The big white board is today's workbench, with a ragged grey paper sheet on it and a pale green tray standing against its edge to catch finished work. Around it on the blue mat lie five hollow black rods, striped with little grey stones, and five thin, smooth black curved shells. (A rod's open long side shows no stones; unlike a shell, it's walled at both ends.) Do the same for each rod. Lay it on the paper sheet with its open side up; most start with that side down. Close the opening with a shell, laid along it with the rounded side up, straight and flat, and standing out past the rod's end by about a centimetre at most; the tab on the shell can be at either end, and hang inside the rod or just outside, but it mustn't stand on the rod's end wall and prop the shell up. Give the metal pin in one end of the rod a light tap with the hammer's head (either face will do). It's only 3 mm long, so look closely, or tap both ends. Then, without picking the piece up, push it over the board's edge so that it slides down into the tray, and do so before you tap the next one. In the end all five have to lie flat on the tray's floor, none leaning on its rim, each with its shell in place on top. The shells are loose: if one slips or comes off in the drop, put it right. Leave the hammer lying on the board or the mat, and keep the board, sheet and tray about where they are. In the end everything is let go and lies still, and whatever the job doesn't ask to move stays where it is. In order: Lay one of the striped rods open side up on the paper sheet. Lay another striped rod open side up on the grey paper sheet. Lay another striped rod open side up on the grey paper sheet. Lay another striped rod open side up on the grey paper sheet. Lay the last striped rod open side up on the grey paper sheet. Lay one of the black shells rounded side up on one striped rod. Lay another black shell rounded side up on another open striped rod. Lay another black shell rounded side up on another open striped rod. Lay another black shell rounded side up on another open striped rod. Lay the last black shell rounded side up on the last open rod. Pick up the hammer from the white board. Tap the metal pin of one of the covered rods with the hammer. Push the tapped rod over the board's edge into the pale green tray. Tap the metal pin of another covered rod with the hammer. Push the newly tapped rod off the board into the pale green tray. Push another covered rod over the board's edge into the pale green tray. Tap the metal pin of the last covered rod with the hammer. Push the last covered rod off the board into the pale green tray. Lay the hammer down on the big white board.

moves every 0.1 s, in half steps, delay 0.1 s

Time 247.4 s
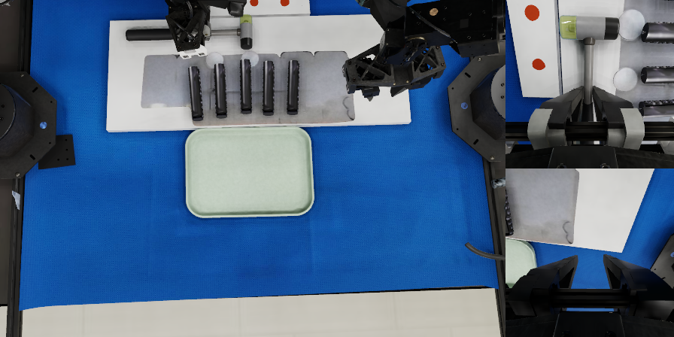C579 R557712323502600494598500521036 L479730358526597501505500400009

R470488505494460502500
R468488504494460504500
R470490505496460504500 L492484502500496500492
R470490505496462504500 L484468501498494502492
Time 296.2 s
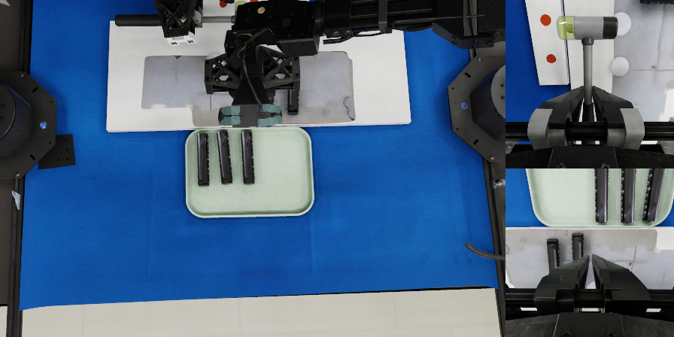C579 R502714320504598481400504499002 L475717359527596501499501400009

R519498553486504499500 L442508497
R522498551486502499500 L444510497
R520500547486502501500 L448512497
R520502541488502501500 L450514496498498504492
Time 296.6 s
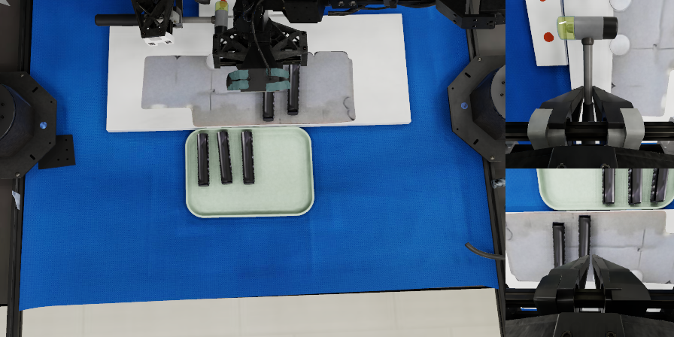C579 R505714329503596473400503499002 L467717358527596501498502400009

R514504539490504502500 L456516496
R510506535490502504500 L458516496
R511514527490502502500 L464514496
R511520523492502500500 L470514497
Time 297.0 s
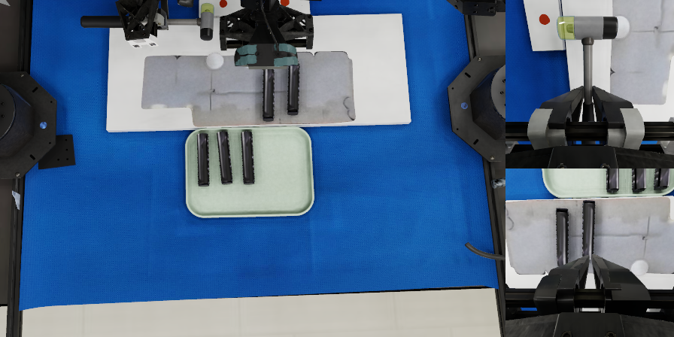C579 R507714335501595468400501500002 L460717357527596501498502400009

R511522517494502498500 L476514497
R508520510 L482516497
R508524508 L480516497496498504492
R508528508 L478514497
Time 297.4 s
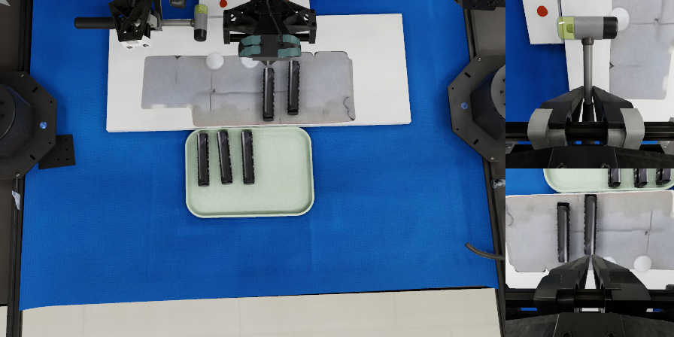C579 R508715337500594466400500500002 L458718357527596501498502400009

R508526508 L480514497496498504492
R506520506 L484514497496498504492
R504514504 L490514498
R502508504498500498500 L494514494496498504492
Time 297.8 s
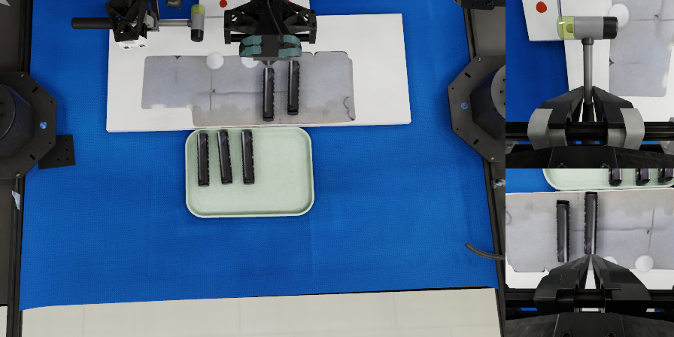C579 R508716338500594466400500500002 L457718357527596501498502400009

R500506504 L494514496
R500508504 L494514496496498504492
R500508504 L494514496
R500506502 L494514496
R502508504 L494514496496498504492
R500508504 L494512498
R500506504 L492514496
R500506504 L494514496
R502510504 L492514498
R500508504 L492514498
R500508504 L494514496
R500506504 L492514498
R500508504 L492514498
R500508504 L492514498
R500506504 L494514496
R500506504 L494512498
R500502504 L494514496
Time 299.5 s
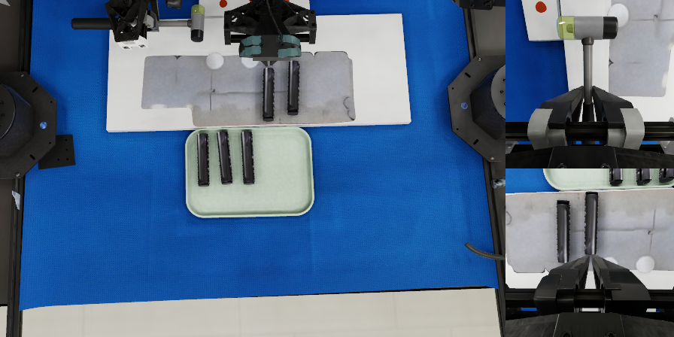C579 R508716338501594465400501500002 L457718357527596501498502400009

L494514496496498504492
L494514496
L494514498
L494514496
L494514498
L494514498
L494514498
L494514498
R504520510 L492514498
R509540522500502496500 L494512496
R507552526500504498500 L494510498
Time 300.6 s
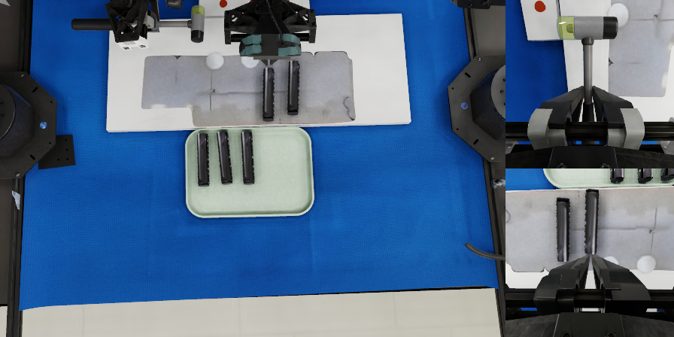C579 R508718339501594465400501500002 L457718357527596501499501400009

R509558520498506498500 L494510498
R504542490 L494510498
R502522460500502500500 L494510498
R501510442 L494510498
